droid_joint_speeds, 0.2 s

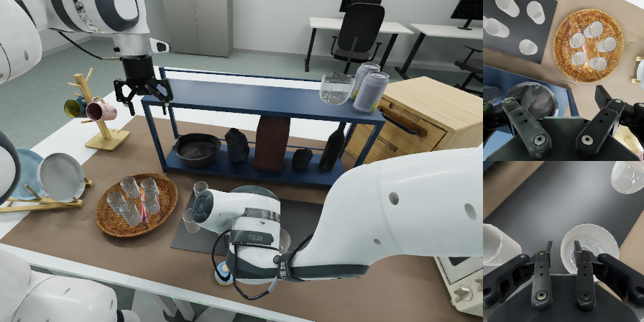R joints 41 15 21 -121 -41 110 137, 342 -12 62, 39 -47 -79, -77 -64 0, 34. L joints 2 -5 -3 -96 -1 81 -19, 481 407 349, -16 -3 -99, -35 94 3, 88. Camera -36 26 700, 72 13 -68, 19 -98 2

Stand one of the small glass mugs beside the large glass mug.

[0.00, 0.01, 0.00, 0.00, -0.01, 0.02, 0.02, 1.00, 0.00, 0.00, 0.00, 0.00, 0.00, 0.00, 0.00, 0.00]
